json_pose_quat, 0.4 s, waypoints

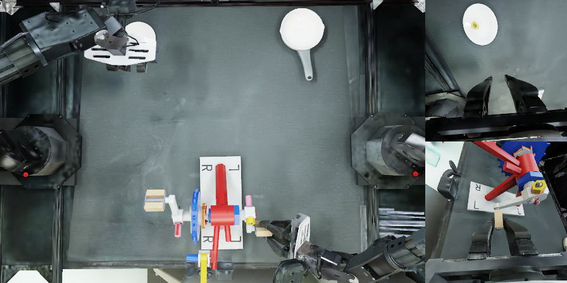R -193 -122 81, 26 77 -58, 91 1 42, 16. L 199 190 123, 1 -7 -100, -6 -100 7, 29. Camera -21 -3 832, 6 1 -100, 0 -100 -1
{"right": {"position": [-0.193, -0.122, 0.081], "rotation": [0.159, -0.559, -0.691, -0.429], "gripper": 0.016}, "left": {"position": [0.199, 0.190, 0.123], "rotation": [0.035, 0.999, -0.031, 0.005], "gripper": 0.029}}

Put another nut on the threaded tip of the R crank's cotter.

{"right": {"position": [-0.113, -0.123, 0.075], "rotation": [0.152, -0.557, -0.694, -0.431], "gripper": 0.015}, "left": {"position": [0.310, 0.231, 0.071], "rotation": [0.004, 0.969, 0.245, 0.011]}}
